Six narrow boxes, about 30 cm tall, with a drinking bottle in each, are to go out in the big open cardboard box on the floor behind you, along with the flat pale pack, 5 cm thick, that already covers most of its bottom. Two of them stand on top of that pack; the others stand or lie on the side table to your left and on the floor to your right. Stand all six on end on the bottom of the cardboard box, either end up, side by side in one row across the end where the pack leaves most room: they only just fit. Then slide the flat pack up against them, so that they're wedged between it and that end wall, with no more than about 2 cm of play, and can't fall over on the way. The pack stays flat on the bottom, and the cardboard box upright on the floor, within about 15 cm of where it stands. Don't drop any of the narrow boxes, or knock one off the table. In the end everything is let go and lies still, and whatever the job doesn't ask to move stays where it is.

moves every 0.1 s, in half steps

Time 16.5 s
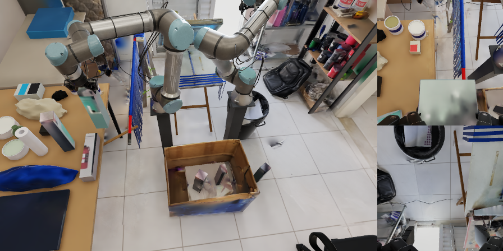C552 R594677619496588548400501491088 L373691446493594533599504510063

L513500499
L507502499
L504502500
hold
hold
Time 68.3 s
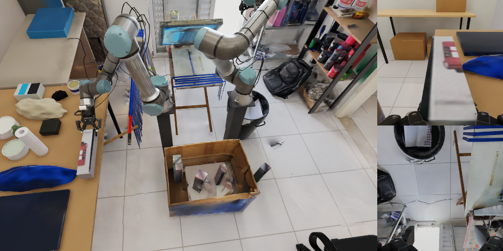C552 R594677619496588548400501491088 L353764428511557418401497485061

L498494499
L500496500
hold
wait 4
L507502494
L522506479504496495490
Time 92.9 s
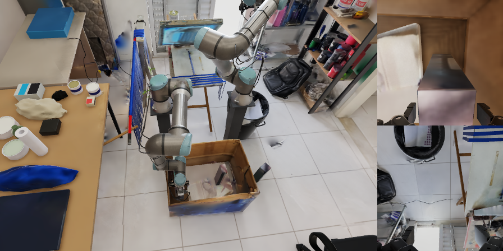C552 R594677619496588548400501491088 L478905414494596528401497488088

L506458496
L506456496
L506462496
L511462494
L517464490
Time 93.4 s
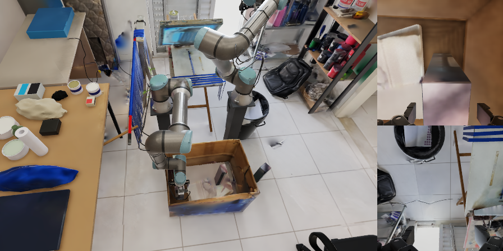C552 R594677619496588548400501491088 L479900414494596528401497488088

L522462488
L520468489
L516476492
L511484494
L506492496
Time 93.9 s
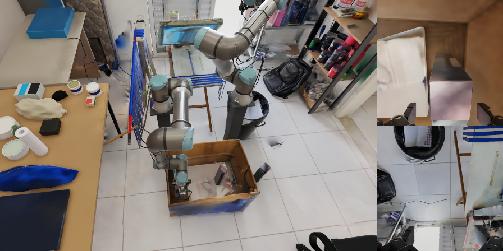C552 R594677619496588548400501491088 L482896412494596528401497488088

L503494497
L503496499
hold
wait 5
L499460493
L500386485
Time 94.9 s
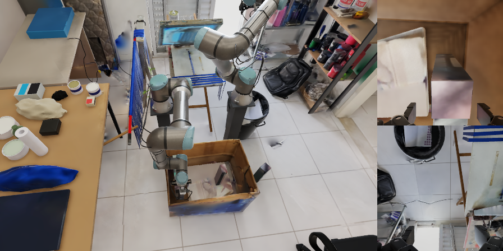C552 R594677619496588548400501491088 L482894412494596528401497488088

L500348485
L499364487
L499402493
L499444497
L500472500
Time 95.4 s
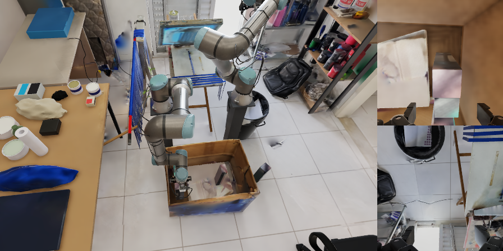C552 R594677619496588548400501491088 L482877410494596528401497488088

L500488500
L500496500
hold
L500504500
L500506500
L500506500
L500504500
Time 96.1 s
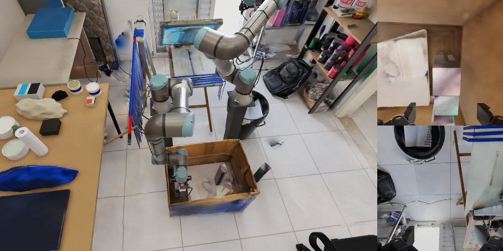C552 R594677619496588548400501491088 L482875410494596528401497488088

L500504500
hold
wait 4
L492488493498502499500
L475456472494508498500
L444410447490518498500
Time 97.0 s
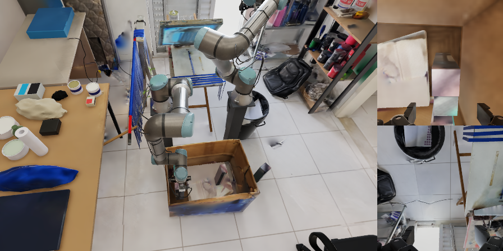C552 R594677619496588548400501491088 L481874409494596527401497489088

L407358425484528498500
L371308413477538497500
L390338431481532499500
L367314439478538500500
L350298454477542499500
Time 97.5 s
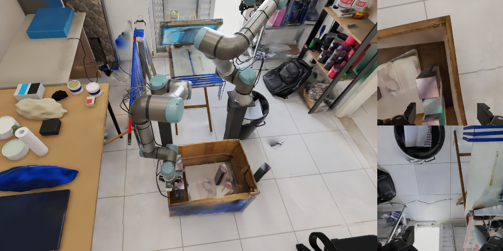C552 R594677619496588548400501491088 L465850398499598518400498506088

L377336469480534501500
L362322483478538500500
L360322499478540502500
L360322514477540504500
L372338523479538504500
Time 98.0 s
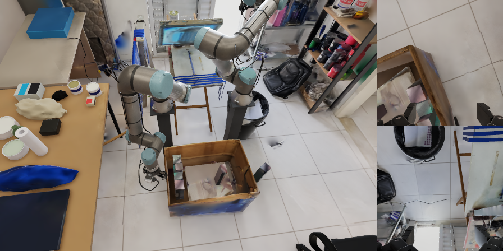C552 R594677619496588548400501491088 L444823395501600506403499526088

L401374524483530504500
L435416521488520502500
L463450515493512501500
L481474510496506500500
L491488505
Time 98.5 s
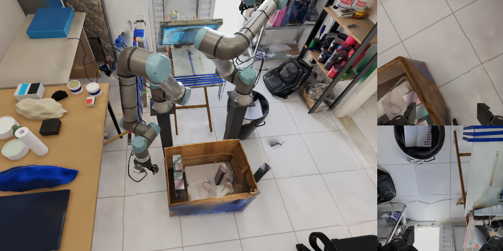C552 R594677619496588548400501491088 L434811397500600500407500536088

L497494503
hold
hold
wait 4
R512508503500504500500
R543530507495512502500
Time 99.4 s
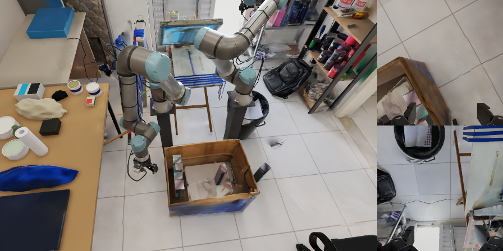C552 R595677619496588548400501491088 L434810398500600500407500536088

R594564508491528505500
R651608506486546507500
R709654491480564511500
R678634487483554510500
R711666461479566513500
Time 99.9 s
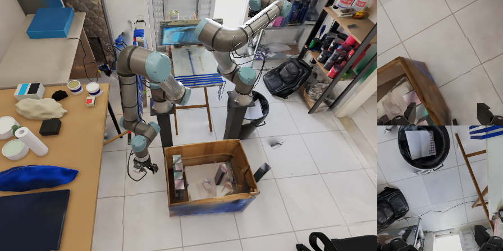C552 R616692619503591542401497514088 L434810398500600500407500536088

R656626462485550511500
R689666428481566514500
R644628438485552511500
R676674397481570514500
R633636414485554511500
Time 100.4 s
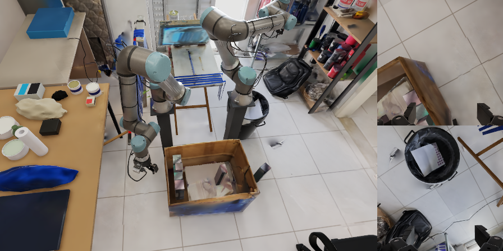C552 R642714610508595531410493543088 L434810397500600500407500536088

R655680365481572516500
R615640389486556514500
R624682339482574518500
R589640372486558514500
R587676324482574518500
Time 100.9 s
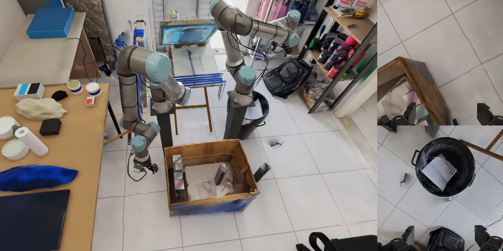C552 R661738591510598520430492571088 L434810397500600500407500536088

R559634362487558516500
R547666321484572519500
R525684292482584523500
R512650328485570520500
R488658313485578522500
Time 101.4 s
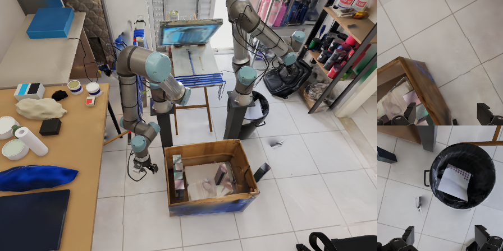C552 R669762565505599509462494592088 L434810397500600500407500536088

R460652317486578524500
R439648322486580524500
R425634340488576523500
R423610371489566521500
R434580408491550516500
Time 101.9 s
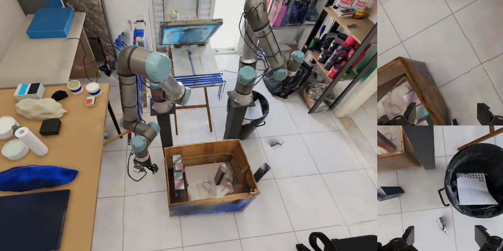C552 R661783540495600502500498600088 L434810397500600500407500536088

R454550442495532511500
R472528467498518506500
R485514483498510504500
R492508493
R495504496
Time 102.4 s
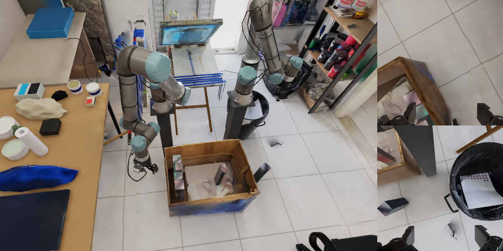C552 R657788534492600501511500599088 L434810397500600500407500536088

hold
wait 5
R505500498
R515504489500502500500
R533510472500506500500
R555520451501512498500
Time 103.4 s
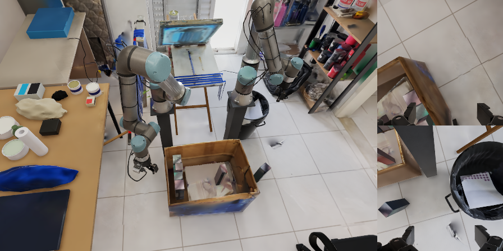C552 R658789533491600501513500599088 L434810397500600500407500536088

R573532426501516498500
R590548401501522498500
R603566376500526500500
R606588351500530500500
R605612329500534500500
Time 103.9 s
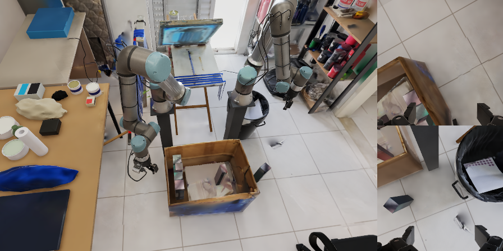C552 R671796518492600502525500597088 L434810397500600500407500536088

R596636308500538500500
R569612347500530500500
R556632337500532500500
R538656328500532500500
R522688310500536500500
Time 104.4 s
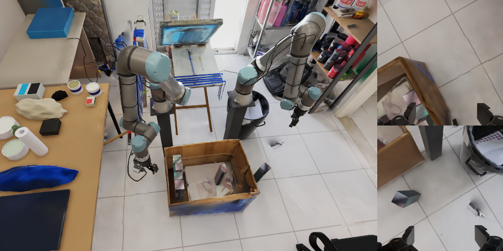C552 R682816492492600504541500591088 L434810397500600500407500536088

R510656349500530500500
R490676345500532500500
R469694349500534500500
R447722349500536500500
R451680383500530500500
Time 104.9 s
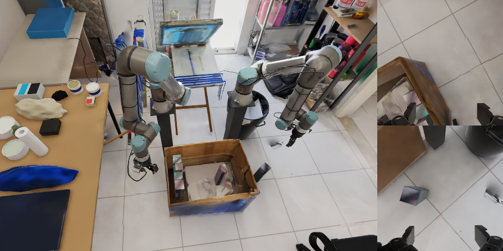C552 R680844468493600505557500582088 L434810397500600500407500536088

R434692393500530500500
R419698408500530500500
R403710419500532500500
R393716435500532500500
R390706453500532500500
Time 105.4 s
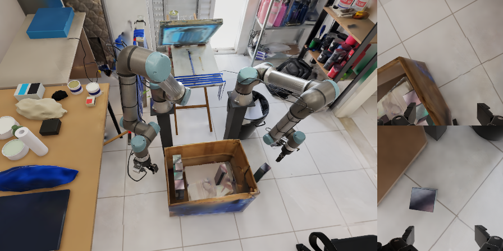C552 R668874454493600506569500572088 L434810397500600500407500536088

R395688472500528500500
R407660486500524500500
R422630496500520500500
R444594501500514500500
R464560503500508500500
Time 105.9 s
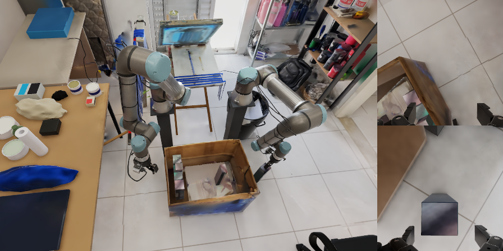C552 R655897452494600507578500563088 L434810397500600500407500536088

R480534502
R489518500
R496508500
R498504499
hold
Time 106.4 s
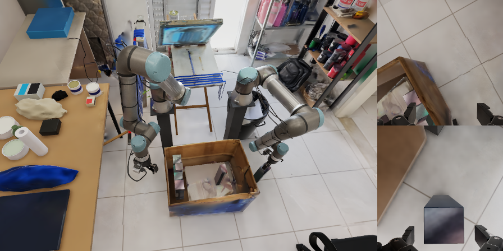C552 R653900452494600507578500562088 L434810397500600500407500536088

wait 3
R500510500
R501522503
R501534503
R500536504
R500540504
